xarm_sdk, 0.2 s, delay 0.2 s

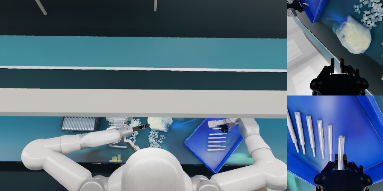R 366 -539 76, 0 1 -100, 100 6 0, 11. L 343 5 220, 37 -74 -56, 6 62 -78, 14. Camera 67 26 1244, 43 0 -90, 1 -100 0
right.set_servo_cartesian([366.1, -539.4, 76.4, 179.9, -0.3, 93.3])
right.set_gripper_position(140)
left.set_servo_cartesian([343.0, 5.1, 220.1, -125.8, 15.8, -164.7])
left.set_gripper_position(172)

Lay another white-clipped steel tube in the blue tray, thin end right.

right.set_servo_cartesian([366.1, -539.4, 76.4, 180.0, -0.3, 93.3])
right.set_gripper_position(0)
left.set_servo_cartesian([369.4, 123.6, 131.2, -142.1, 2.8, -136.0])
left.set_gripper_position(170)
